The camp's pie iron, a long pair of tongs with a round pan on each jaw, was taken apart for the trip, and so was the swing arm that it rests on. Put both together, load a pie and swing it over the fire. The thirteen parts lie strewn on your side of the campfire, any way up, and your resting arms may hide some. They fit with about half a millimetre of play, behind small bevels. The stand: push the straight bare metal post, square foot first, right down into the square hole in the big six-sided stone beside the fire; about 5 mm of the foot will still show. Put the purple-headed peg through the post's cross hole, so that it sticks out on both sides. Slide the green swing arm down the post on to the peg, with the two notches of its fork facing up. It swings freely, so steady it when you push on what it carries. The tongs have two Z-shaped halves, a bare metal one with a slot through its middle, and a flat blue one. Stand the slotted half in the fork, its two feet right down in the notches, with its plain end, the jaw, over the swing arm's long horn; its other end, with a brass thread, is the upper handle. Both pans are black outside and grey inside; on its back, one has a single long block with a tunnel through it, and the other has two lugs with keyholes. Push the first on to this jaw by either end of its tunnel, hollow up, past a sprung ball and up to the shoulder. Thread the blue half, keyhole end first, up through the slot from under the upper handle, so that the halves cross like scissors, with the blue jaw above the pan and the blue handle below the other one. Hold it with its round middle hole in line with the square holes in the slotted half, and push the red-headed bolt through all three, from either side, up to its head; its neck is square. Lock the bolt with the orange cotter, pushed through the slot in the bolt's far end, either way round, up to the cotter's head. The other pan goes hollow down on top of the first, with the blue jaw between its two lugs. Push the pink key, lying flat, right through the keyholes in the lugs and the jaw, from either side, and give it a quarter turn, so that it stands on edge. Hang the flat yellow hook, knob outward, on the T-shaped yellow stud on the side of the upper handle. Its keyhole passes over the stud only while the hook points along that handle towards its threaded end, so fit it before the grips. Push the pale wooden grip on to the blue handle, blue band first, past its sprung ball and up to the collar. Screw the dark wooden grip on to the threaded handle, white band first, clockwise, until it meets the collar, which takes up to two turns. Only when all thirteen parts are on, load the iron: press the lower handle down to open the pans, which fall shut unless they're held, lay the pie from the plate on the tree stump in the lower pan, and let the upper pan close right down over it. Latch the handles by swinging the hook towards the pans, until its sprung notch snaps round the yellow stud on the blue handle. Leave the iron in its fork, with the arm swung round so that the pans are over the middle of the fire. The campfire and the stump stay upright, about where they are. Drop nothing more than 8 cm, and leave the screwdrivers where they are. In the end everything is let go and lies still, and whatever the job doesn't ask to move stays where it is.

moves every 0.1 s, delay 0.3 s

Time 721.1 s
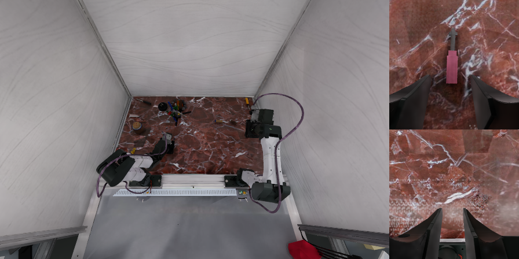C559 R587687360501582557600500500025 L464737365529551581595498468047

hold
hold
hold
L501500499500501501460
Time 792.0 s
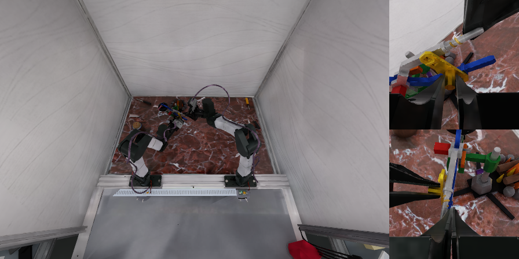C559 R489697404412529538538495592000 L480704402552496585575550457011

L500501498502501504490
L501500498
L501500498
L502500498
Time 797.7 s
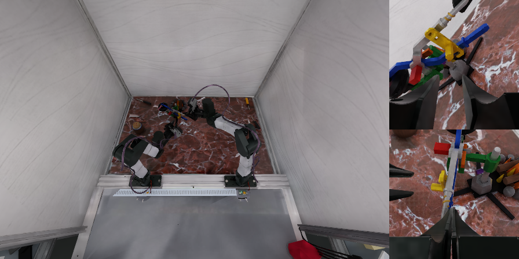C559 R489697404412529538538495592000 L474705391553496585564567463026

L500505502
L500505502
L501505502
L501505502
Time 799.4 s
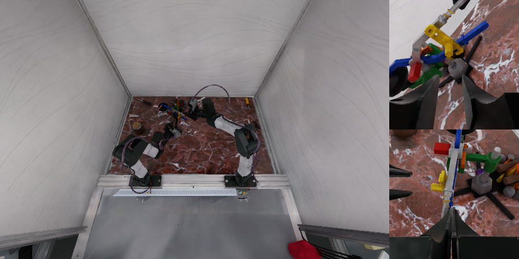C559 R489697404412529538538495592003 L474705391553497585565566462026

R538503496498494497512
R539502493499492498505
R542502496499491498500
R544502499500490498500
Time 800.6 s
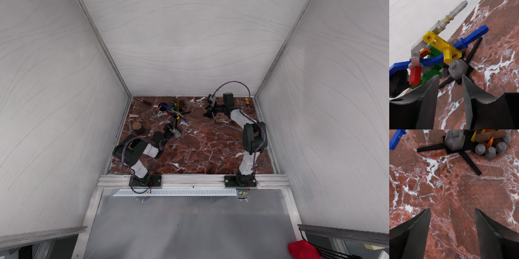C559 R524702414413538531530492595054 L474705391553496585565566463026

R532514489495489500500
R535514492495490500500
R538516492494490500500
R537516489493490501500
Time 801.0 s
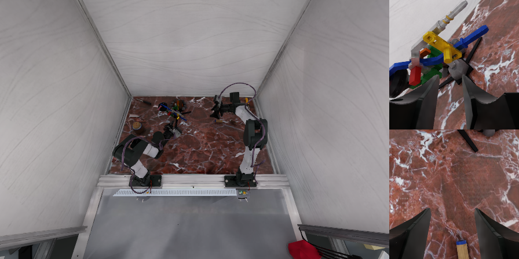C559 R537708417413543524523492597054 L474705391553496585565566463026

R534515488493490501500
R533516485492490500500
R531516484492491500500
R523513483493493500500
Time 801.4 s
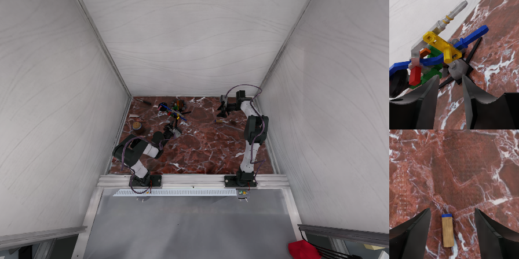C559 R550713421414547520518491598054 L474705391553496585565566463026

R518513482493494500500
R515512483494494500500
R511509488495495501500
R505511488494496502500
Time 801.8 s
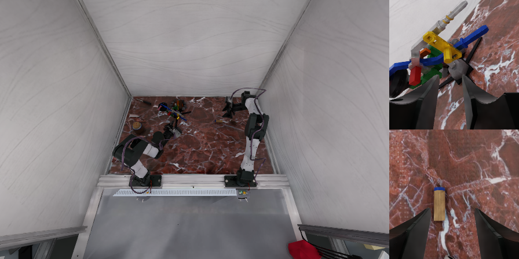C559 R560718422415550515512492599054 L474705391553496585565566463026

R499512485493498503500
R495510485493499503500
R493509486493500503500
R493510487493500503500
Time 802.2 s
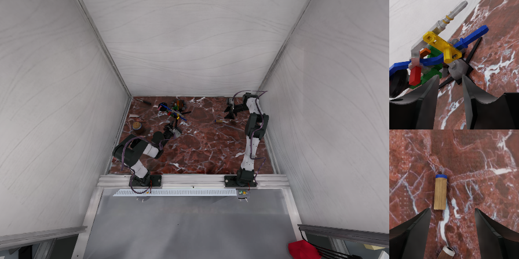C559 R564721421415552511508491599054 L474705391553496585565566463026

R493509489494500503500
R492508489494500503500
R492507488493500503500
R492506488493500503500
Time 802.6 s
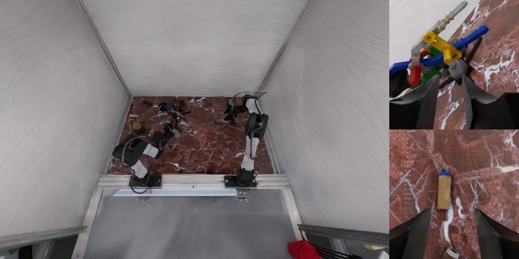C559 R564724420415552510507493599054 L474705391553496585565566463026

R492503489493500503500
R492503488493500503500
R492503488493500503500
R492503488493500503500
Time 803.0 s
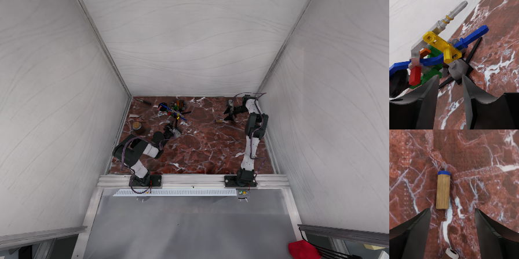C559 R564725421415552510507492599054 L474705391553496585565566463026

R492502489493500503500
R494500491495500503500
R496499494496500502500
R498498495498500502500
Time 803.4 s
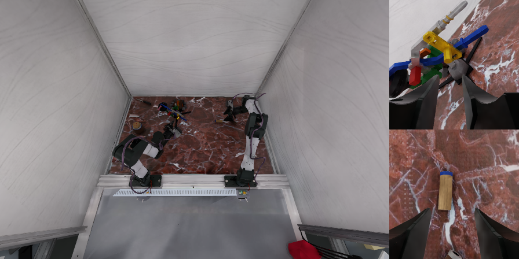C559 R563726419415552509507495600054 L474705391553496585565566463026

R499497498
R499498500
R499497501
R500498501
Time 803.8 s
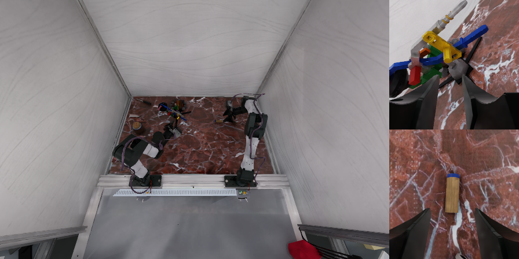C559 R562727417415552507507499600054 L474705391553496585565566462026

R500498501
hold
hold
R498501502503501499500
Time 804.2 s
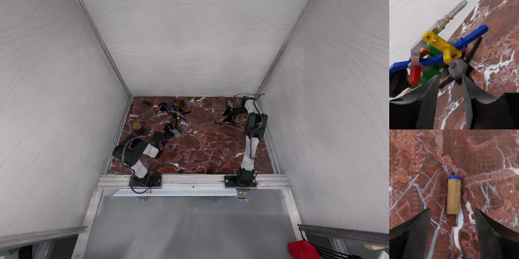C559 R562726417414551507507499600054 L474705391553496585565566462026

R496503503505502499500
R493507505506503499500
R492503510509503498500
R492498515510502498500
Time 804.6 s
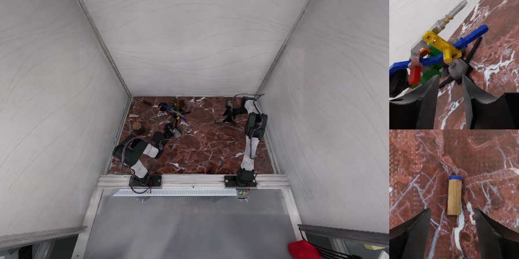C559 R561728416414550506508501600054 L474705391553496585565566462026

R494498516509501498500
R497498514508501499500
R498498511506501499500
R498500508504501499500
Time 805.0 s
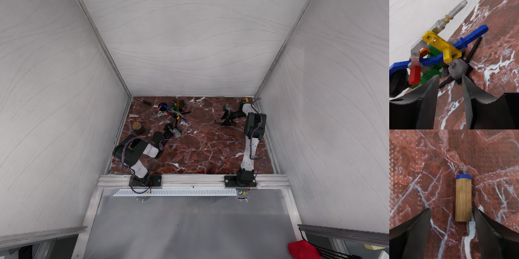C559 R559735415414550507509502600054 L474705391553496585565566462026

R497500508504501499500
R496501508504500499500
R495503506503500499500
R495503507504500499500
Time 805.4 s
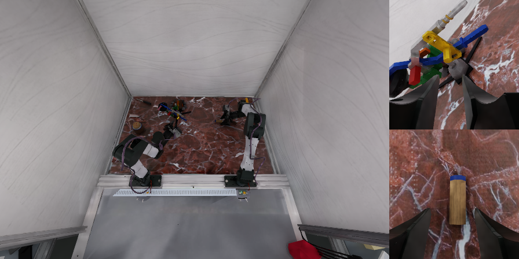C559 R558736416414550509510499599054 L474705391553496585565566462026

R495505507503500499500
R496504506
R498501507503501499500
R499501506
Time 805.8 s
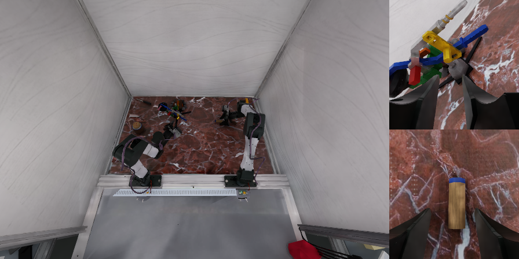C559 R557737417414550509510499600054 L474705391553496585565566462026

R499501505
R499499505
R499498506
R500498504
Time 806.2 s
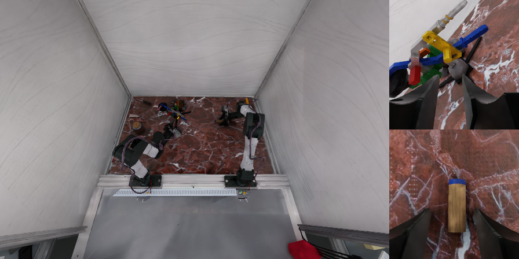C559 R556738417414550509510499599054 L474705391553496585565566462026

R500498503
R501498502
R501498501
R501499501
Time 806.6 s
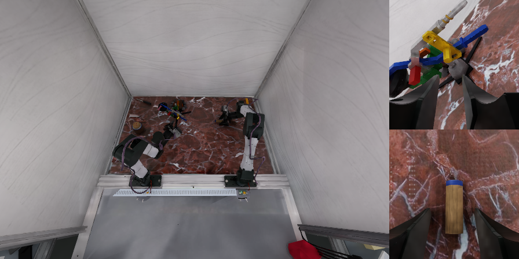C559 R556738418414550510511498599054 L474705391553496585565566462026

R501499501
hold
R501498501
hold
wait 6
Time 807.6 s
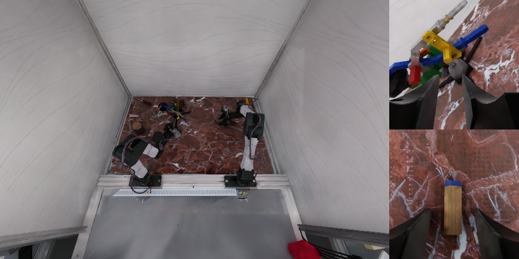C559 R556738418414550511511497599054 L474705391553496585565566462026

R500499500500500500460
R500499500500500500460
R500499500500500501460
R500499500500500501481
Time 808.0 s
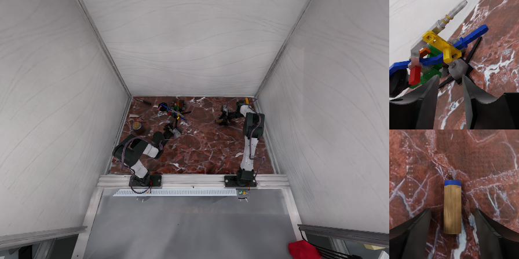C559 R556738418415551511511497599048 L474705391553496585565566462026

R500499500500500501481
R500499500500500501481
hold
hold
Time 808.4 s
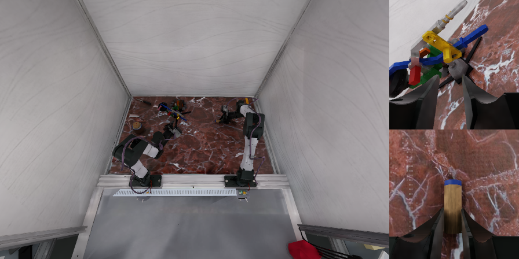C559 R556738418415551511511496599019 L474705391553496585565566462026

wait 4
R500484503501500500490 L496495501495502495510
R500469505502500500490 L493491502491504491510
R501464505 L492488502490505489507
R494457498503502499490 L493486500487507485500
R487458488501504499490 L496490499484509484500
R486470484499505499490 L500494500485508487500
R477479482498507499490 L499491500484508485500
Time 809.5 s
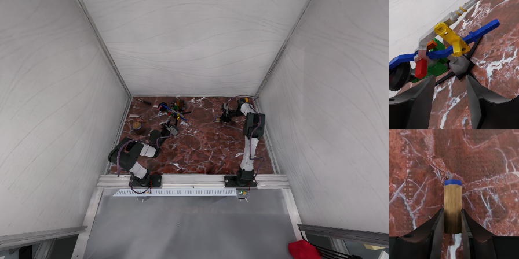C559 R556732419415551512511494599019 L469704392552498585569560459036

R472488482498509499490 L499491499483509484500
R478499486496508499490 L499492499486507487500
R476495489499510498490 L498489500486507486500
R476491493501512498490 L500490500485508485500
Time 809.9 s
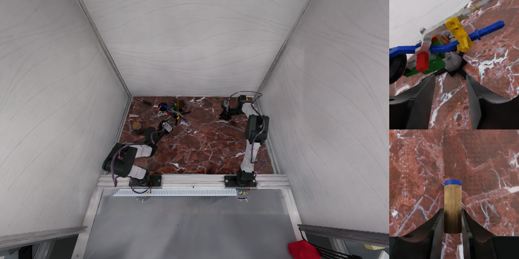C559 R552720413415550516514492599019 L466703392556503583573545449036

R479496491500512497490 L500490501486507486500
R474491491501512498490 L500490503489505488500
R473489494502514498490 L504492502490505490500
R472492488500515498490 L504493503492505491500
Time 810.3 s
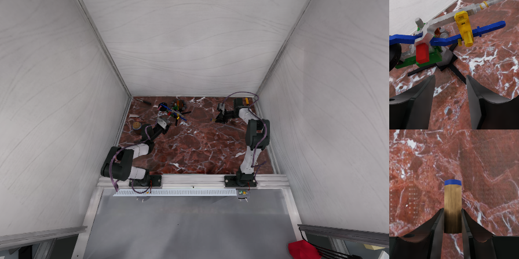C559 R542718404416551520521496598019 L461702393559509580577525441036

R469489487501516499490 L501493505492504491500
R468486490502517499490 L500495506492504492500
R469487490502518500490 L501498506491504492500
R479492499501516500490 L503498505493503494500
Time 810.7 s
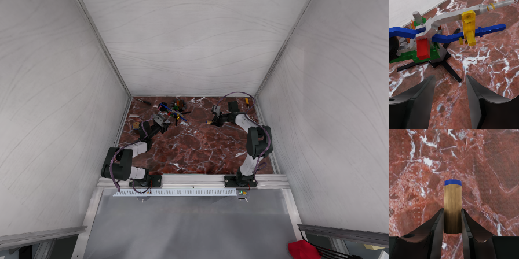C559 R532713396419552526528495596019 L461702393561510578577514438036

R478492501501517500490 L501498507491504492500
R475492503501518500490 L498496509489504489500
R470492498501517500490 L495495512487503488500
R477492501502514501490 L498495508490503490500
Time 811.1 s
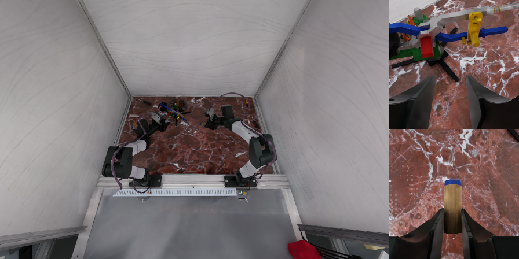C559 R524709390421552533535494594019 L460702394563512577577506436036

R482492513503513502490 L501496506489504490500
R486494521503513501490 L501497506489505490500
R483495522503511501490 L499497508489504489500
R480494521503509501490 L498496508490503490500
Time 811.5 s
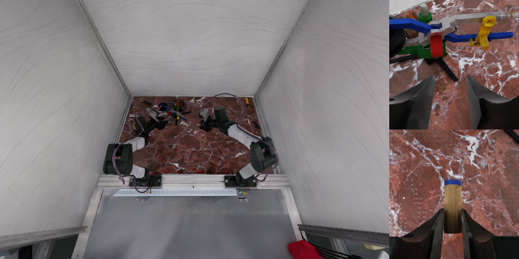C559 R515706386424552538542495591019 L457702397564513576577494436036

R482495522503508502490 L501496505492504492500
R487500522502507501490 L502495505492504492500
R489505520502506500490 L501495506493503493500
R489507519502505500490 L500496506492503492500
